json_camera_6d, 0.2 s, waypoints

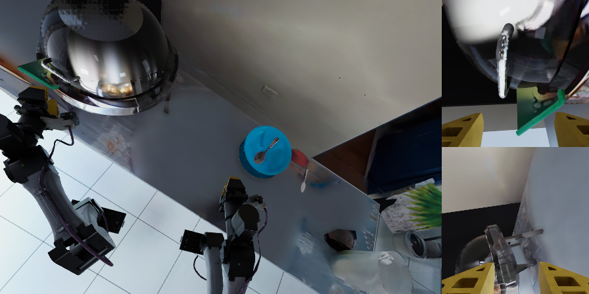R 35 120 732, -5 -72 70, -29 68 68, 29. L -507 -149 629, 5 -87 48, -25 46 85, 51. Camera 988, 28 -36 -89
{"right": {"position": [0.035, 0.120, 0.732], "rotation": [0.956, 0.165, 0.241, -0.287, 0.679, 0.675], "gripper": 0.029}, "left": {"position": [-0.507, -0.149, 0.629], "rotation": [0.967, 0.161, 0.195, -0.249, 0.458, 0.854], "gripper": 0.051}}

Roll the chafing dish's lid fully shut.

{"right": {"position": [0.035, 0.120, 0.732], "rotation": [0.956, 0.164, 0.242, -0.287, 0.680, 0.675], "gripper": 0.030}, "left": {"position": [-0.496, -0.145, 0.614], "rotation": [0.954, 0.193, 0.227, -0.290, 0.418, 0.861], "gripper": 0.050}}
